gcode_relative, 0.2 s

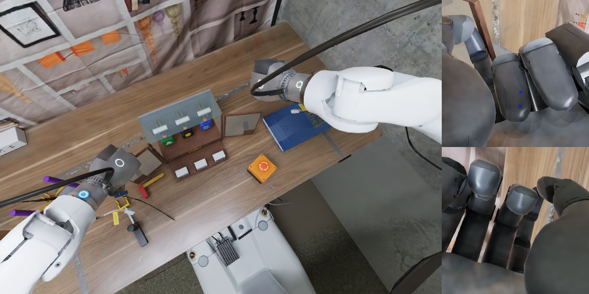R 593 -277 305, 41 -65 -64, -84 -54 0, 0, tips -37 -155 231, -40 -161 231, -11 -127 172, 11 -127 167, 23 -134 139. L 581 193 213, 37 44 -82, 76 -64 0, 0, tips -58 163 212, -65 169 217, -32 148 128, -13 151 125, 2 166 111. Camera 351 12 776, 29 -16 -94, -47 -88 0

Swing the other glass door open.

T2 G91 G1 X-10.0 Y1.7 Z26.4 A-0.2 B0.4 C0.5 S0.0
